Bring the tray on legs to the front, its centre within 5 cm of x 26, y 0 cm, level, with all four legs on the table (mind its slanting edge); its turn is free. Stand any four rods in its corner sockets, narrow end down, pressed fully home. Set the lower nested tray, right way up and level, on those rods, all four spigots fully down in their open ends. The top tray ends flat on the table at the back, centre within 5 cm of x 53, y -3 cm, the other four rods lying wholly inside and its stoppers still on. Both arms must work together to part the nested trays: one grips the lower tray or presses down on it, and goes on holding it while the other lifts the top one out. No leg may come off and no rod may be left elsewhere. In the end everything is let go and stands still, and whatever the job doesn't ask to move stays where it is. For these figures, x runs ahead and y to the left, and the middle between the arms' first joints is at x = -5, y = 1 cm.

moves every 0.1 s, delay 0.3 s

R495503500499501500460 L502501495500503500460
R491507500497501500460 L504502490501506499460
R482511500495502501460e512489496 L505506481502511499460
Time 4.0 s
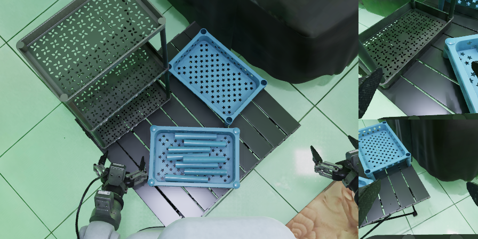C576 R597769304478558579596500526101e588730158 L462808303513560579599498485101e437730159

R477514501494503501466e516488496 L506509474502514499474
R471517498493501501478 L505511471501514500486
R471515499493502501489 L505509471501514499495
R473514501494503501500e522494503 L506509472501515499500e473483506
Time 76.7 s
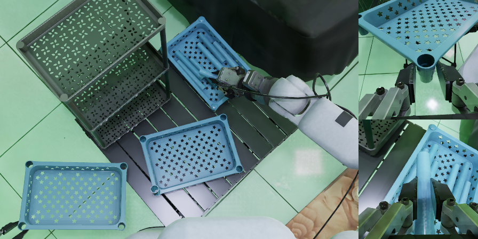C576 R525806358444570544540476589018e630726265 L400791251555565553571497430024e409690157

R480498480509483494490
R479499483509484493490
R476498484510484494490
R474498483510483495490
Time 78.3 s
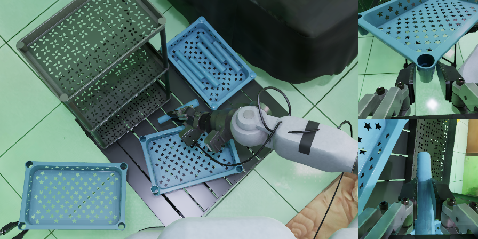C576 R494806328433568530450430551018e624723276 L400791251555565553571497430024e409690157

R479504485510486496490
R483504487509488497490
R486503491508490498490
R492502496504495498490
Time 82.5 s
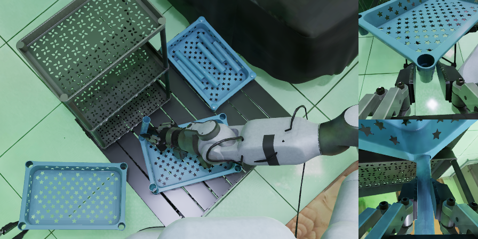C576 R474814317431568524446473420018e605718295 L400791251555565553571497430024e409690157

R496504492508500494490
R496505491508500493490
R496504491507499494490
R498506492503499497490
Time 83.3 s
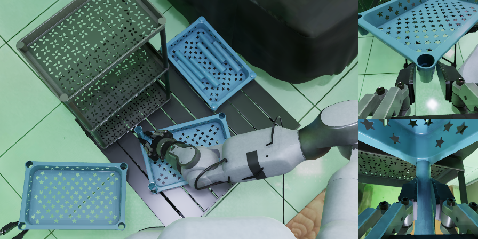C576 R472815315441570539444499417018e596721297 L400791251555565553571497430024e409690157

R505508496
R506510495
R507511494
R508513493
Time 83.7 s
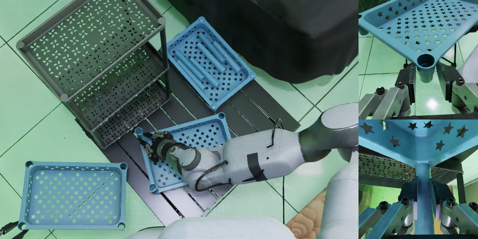C576 R472816314441570539444499417018e597723296 L400791251555565553571497430024e409690157

R510514492
R500500500500500500490
hold
hold
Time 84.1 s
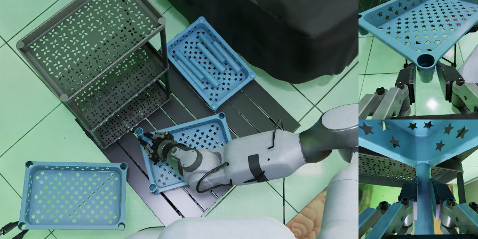C576 R473816314440569540444499417018e597723296 L400791251555565553571497430024e409690157

R501502499
R501502499
R501502499500500500521
R501502499500500500521
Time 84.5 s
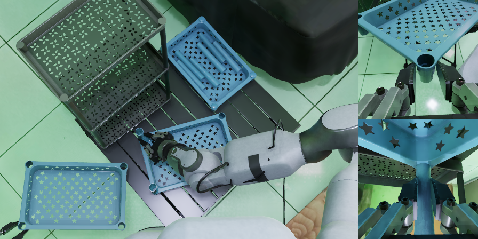C576 R473816314440569540444499417018e597723296 L400791251555565553571497430024e409690157

R501502499500500500517
R501501500500500500505
hold
hold
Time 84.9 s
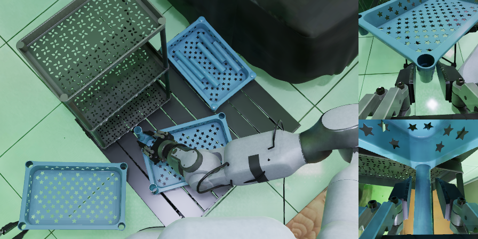C576 R473816314440569540444499417032e597723296 L400791251555565553571497430024e409690157

hold
R509492495
R516483490
R518479496495506504500
R517481503491512508500
R516486515490514508500
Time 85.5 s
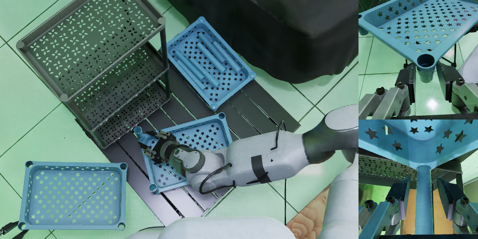C576 R475815313440569540444499417036e600722295 L400791251555565553571497430024e409690157

R513493518489514508500
R514495522490515509500
R518498522490515508500
R521499519489515508500
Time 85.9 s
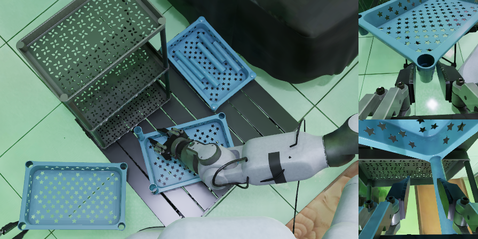C576 R482809315441570540434486427036e608720292 L400791251555565553571497430024e409690157

R522499519490515508500e518504481
R523500518490515508500e517505480
R522500517490515509500
R523500518490515508500
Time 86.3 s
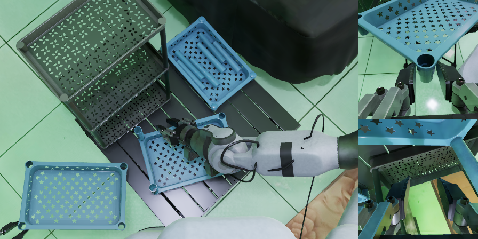C576 R489808323441570541423467446036e615720287 L400791251555565553571497430024e409690157

R523501518490515508500
R523499518491516508500
R524501518491516508500
R522501518490515509500
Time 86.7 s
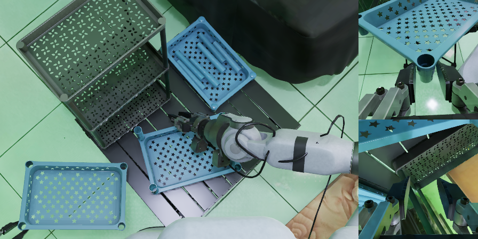C576 R499808331443570543418449473036e623720279 L400791251555565553571497430024e409690157

R523501519490515508500
R522501520491515508500
R519502520491515509500e504507487
R519504520491516508500e502508488
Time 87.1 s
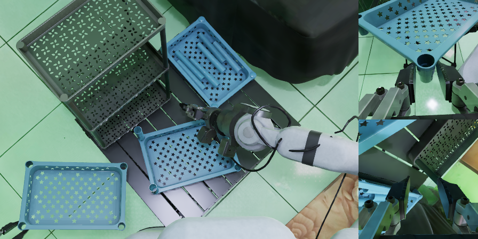C576 R507808338444570544422438501036e627721274 L400791251555565553571497430024e409690157

R519504521491516508500
R517503522491515509500
R518504523491515509500
R516505523491516508500
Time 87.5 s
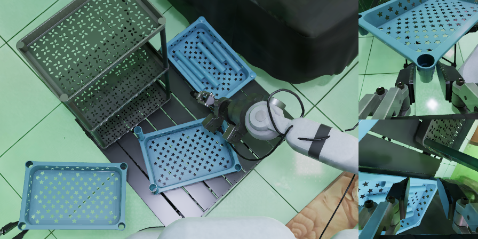C576 R513809345446570546431431523036e629722271 L400791251555565553571497430024e409690157

R514506524491516508500
R511506523491515509500
R512507524492515509500
R510508525492516509500
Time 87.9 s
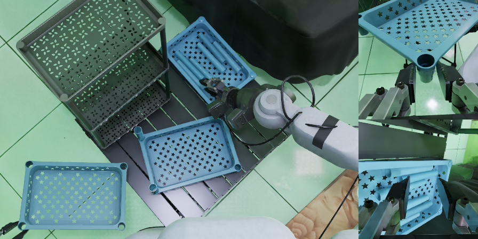C576 R520810354448570548448429547036e628724269 L400791251555565553571497430024e409690157

R509508525491516509500e486517500
R508508526491515509500e484517501
R508509526491516509500
R507510527491516509500
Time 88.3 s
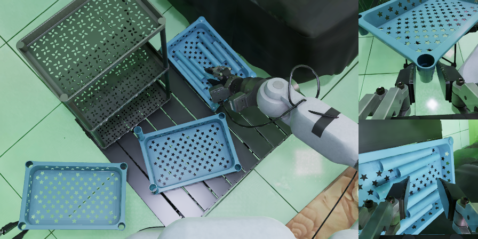C576 R523813364449570550473432568036e624729269 L400791251555565553571497430024e409690157

R505511526492515509500
R505508516495509505500
R505507513495508504500
R503506516494510506500
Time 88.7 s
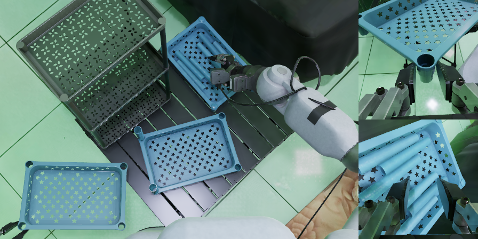C576 R525816375451570551498440580036e618734271 L400791251555565553571497430024e409690157

R502505516495510506500
R503504509497506503500
R502504507498504502500
R501504508497505503500
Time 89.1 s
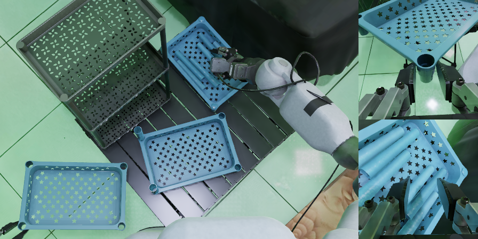C576 R526818382452571552513447584036e613737272 L400791251555565553571497430024e409690157

R501504509497505503500
R502502508498504503500
R502501507498504502500
R501501507499504502500
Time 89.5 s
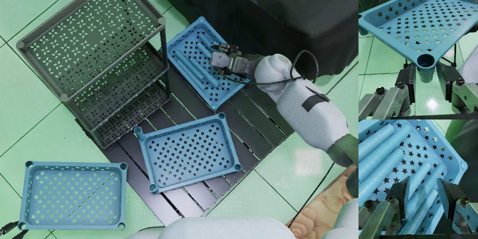C576 R526820385453571552521451585036e610739273 L400791251555565553571497430024e409690157

R499501506499503502500
R501501506498503502500
R501501504490517512500
R500499503483530522500e482523483
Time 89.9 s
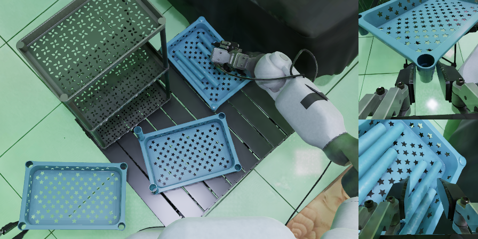C576 R527821387454571553527454585036e608740274 L400791251555565553571497430024e409690157

R498501499480533526500e477528478
R498501498480533527500
R500499500489519515500
R500499500498505504500
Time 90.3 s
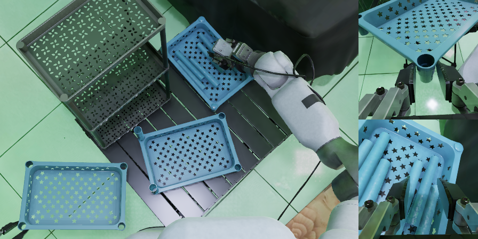C576 R527821389455572553558478578036e604745271 L400791251555565553571497430024e409690157

R500498501
hold
hold
hold
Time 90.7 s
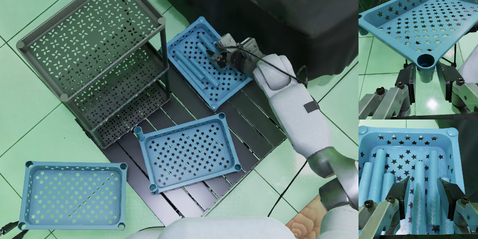C576 R527821389455571554577500564036e598751266 L400791251555565553571497430024e409690157

hold
R496507502500500500489
R493514504500501500489
R492520505499501499492
R492522506
R496522505
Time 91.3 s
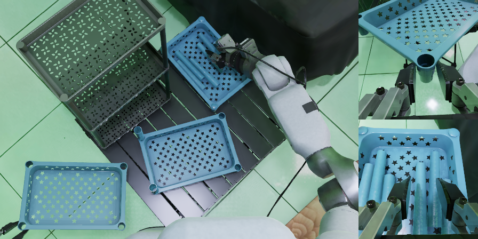C576 R526823389454571554577500564031e597751266 L400791251555565553571497430024e409690157

R500522502
R503516501
R501510501
R500506501
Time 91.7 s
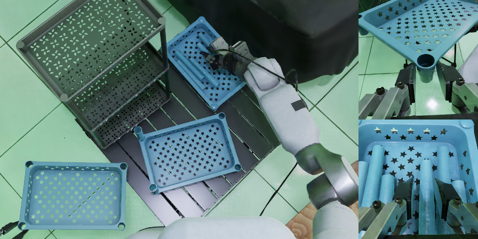C576 R523831390455571554577500564026e591752269 L400791251555565553571497430024e409690157

R500506500
R501504500500501500474e503497504
R502503500500501500474e504497503
R502501500500499499483
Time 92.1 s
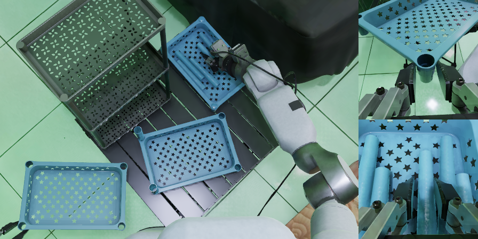C576 R523835391455571554577500563026e590752270 L400791251555565553571497430024e409690157

R502501500499500499483
R503501500499500499483
R502494500
R502486500
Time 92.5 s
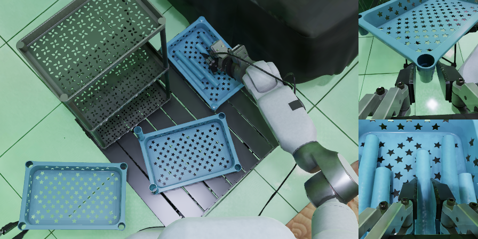C576 R523836391455571554578501563018e591751270 L400791251555565553571497430024e409690157

R502474499
R503467497
R506461493
R508457489
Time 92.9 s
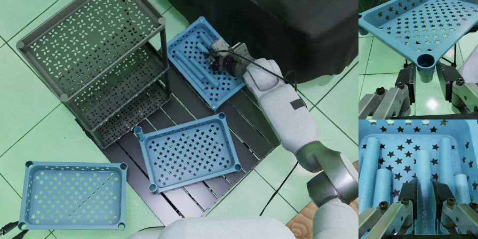C576 R524832390456572554578501563018e593751270 L400791251555565553571497430024e409690157

R504473493
R499489498
R499500498
hold
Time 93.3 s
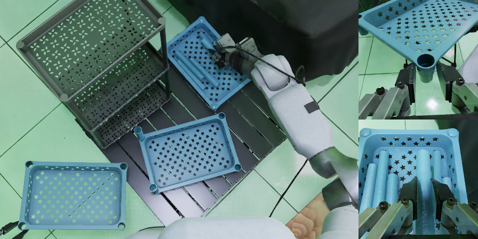C576 R527818387456572554578500563018e600750266 L400791251555565553571497430024e409690157

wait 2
R502490489503493497490
R504479478505485493490
R505473470506482493490
R502469467507482494490
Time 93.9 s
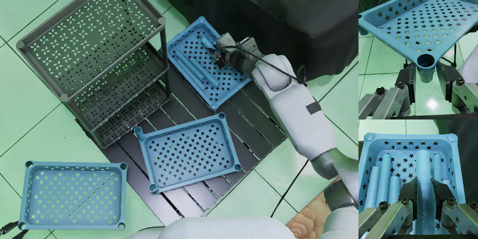C576 R527816386455572554576499564018e603749265 L400791251555565553571497430024e409690157

R503478467507482493490
R501488466507482493490
R502496468507482493490
R503499470508482493490
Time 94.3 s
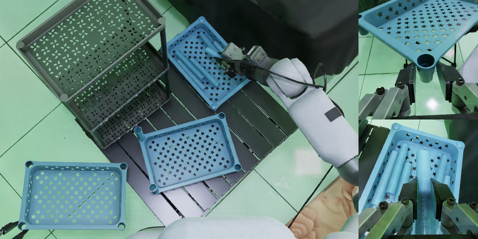C576 R530807376451572549561488578018e615743262 L400791251555565553571497430024e409690157

R504501470508483493490
R503500470508484493490
R503501469508483493490
R502501469508483494490
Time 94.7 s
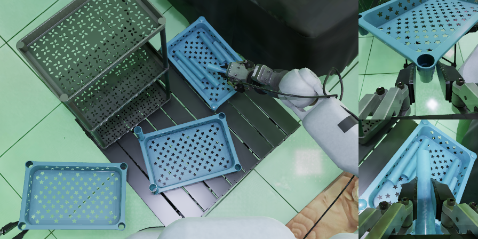C576 R532804364446571544537473589018e626735258 L400791251555565553571497430024e409690157

R504502469508483494490
R504502468508483494490
R504502469508483494490
R503501470509483494490
